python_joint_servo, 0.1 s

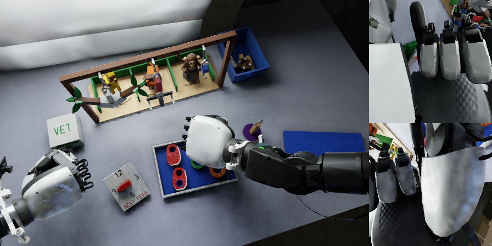R joints -39 -66 47 48 19 -152, 389 -81 44, 14 -9 -99, -60 -80 -1, 33, tips 22 103 81, 26 47 88, 23 74 8, 41 72 -2, 58 70 -13. L joints 77 -50 67 33 -63 105, 415 271 74, 49 7 -87, 12 -99 -2, 28, tips 34 -99 70, 36 -50 77, 15 -76 6, 30 -74 -6, 46 -72 -18. Camera 225 27 636, 36 -7 -93, -20 -98 0
right.servo_j([-0.678, -1.157, 0.816, 0.831, 0.333, -2.645])
right.gripper.move(0.033)
right.move_thumb(0.022, 0.103, 0.081)
right.move_index(0.026, 0.047, 0.088)
right.move_middle(0.023, 0.074, 0.008)
right.move_ring(0.041, 0.072, -0.002)
right.move_little(0.058, 0.070, -0.013)
left.servo_j([1.338, -0.878, 1.166, 0.574, -1.098, 1.838])
left.gripper.move(0.028)
left.move_thumb(0.034, -0.099, 0.070)
left.move_index(0.036, -0.050, 0.077)
left.move_middle(0.015, -0.076, 0.006)
left.move_ring(0.030, -0.074, -0.006)
left.move_little(0.046, -0.072, -0.018)

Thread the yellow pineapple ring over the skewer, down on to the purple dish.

right.servo_j([-0.709, -1.175, 0.815, 0.783, 0.352, -2.660])
right.gripper.move(0.046)
right.move_thumb(0.022, 0.106, 0.081)
right.move_index(0.026, 0.045, 0.088)
left.gripper.move(0.034)
left.move_index(0.036, -0.050, 0.076)
